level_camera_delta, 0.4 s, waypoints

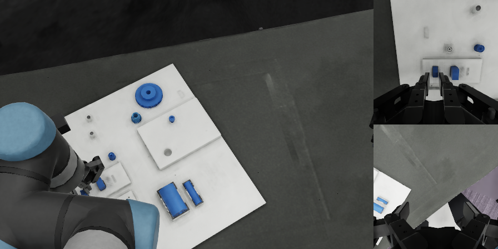R 288 458 159, 1 100 1, 88 0 -47, 85. L -206 720 181, 0 100 -1, 86 0 50, 17. Camera 777, 0 91 40, 100 0 0

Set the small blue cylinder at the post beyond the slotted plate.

L548494581501500500507
